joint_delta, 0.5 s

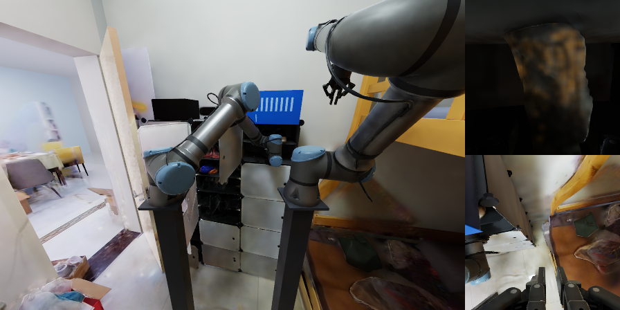R joints -106 -51 -107 -94 89 5, 224 -518 427, 31 -13 -94, -37 -93 0, 16. L joints -140 -141 -79 -135 -135 3, 575 -290 100, 100 -7 4, 7 100 0, 75. Camera -562 6 387, 95 0 -30, 0 -100 0

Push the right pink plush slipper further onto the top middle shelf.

R500500500500500500499 L484514471516485502499
